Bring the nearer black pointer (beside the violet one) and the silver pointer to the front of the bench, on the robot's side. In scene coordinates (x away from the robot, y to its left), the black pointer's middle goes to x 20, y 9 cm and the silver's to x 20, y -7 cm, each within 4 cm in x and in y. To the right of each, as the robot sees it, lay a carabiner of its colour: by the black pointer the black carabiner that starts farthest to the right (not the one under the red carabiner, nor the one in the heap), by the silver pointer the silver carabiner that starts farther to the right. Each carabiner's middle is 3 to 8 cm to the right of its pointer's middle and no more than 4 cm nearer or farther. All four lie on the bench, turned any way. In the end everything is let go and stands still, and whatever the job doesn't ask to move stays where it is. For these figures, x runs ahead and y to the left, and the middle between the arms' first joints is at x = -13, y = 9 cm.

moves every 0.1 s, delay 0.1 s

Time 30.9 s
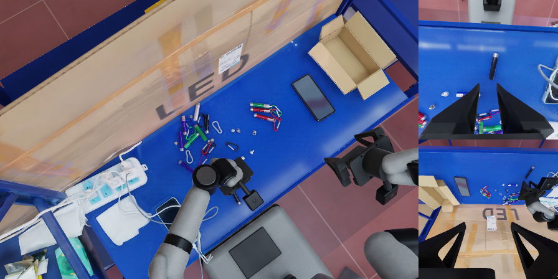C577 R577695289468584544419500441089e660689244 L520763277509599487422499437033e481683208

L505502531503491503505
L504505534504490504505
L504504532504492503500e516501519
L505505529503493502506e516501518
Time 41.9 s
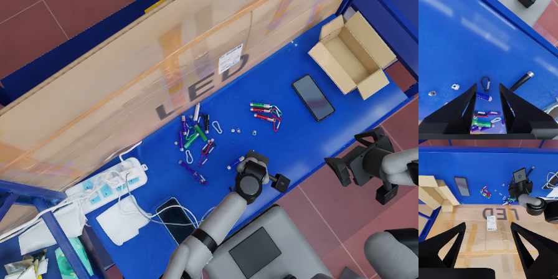C577 R577695289468584544419500441089e660689244 L532768284499600499456499410043e486686211

L500503506
L500503506
L499502506501499500500
L499502505
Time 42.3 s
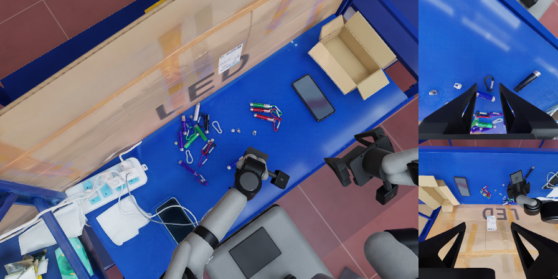C577 R577695289468584544419500441089e660689244 L532769286499600499457499410043e487687213

L500503504501499499500
L501502504
L501501502
hold
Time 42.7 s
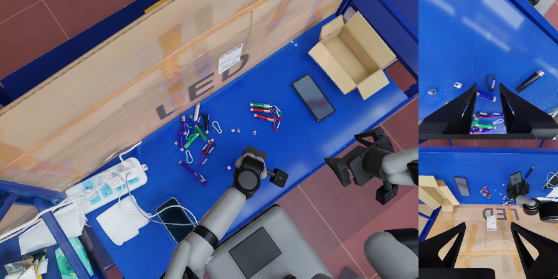C577 R577695289468584544419500441089e660689244 L531770287500600499458499409043e487688213

hold
L501500502
L501500502
hold
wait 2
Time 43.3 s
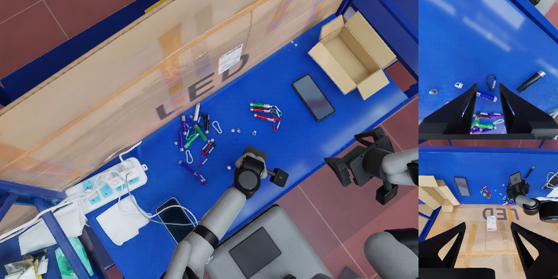C577 R577695289468584544419500441089e660689244 L531770287500600500458500409043e487688213

hold
L500502498
L500503497
L500504495
L500503496
L500503497
L500505497
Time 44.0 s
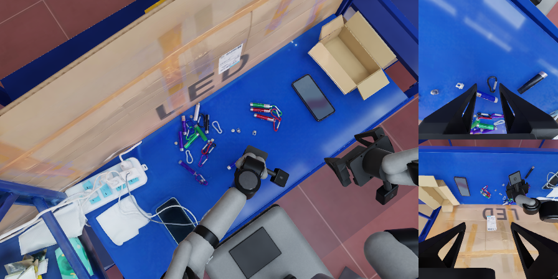C577 R577695289468584544419500441089e660689244 L532770288500600501458501409043e487689213

L500507496
L500508496
L499509496
L499507497
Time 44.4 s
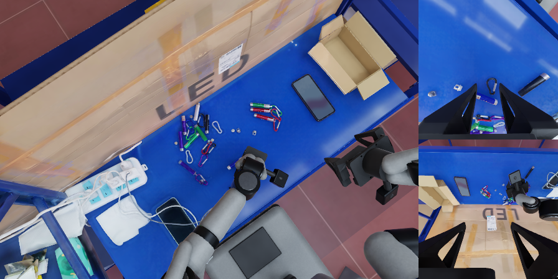C577 R577695289468584544419500441089e660689244 L532772287500600501458501409043e487689213

L500506497
L501505497
L501506497
L501507497
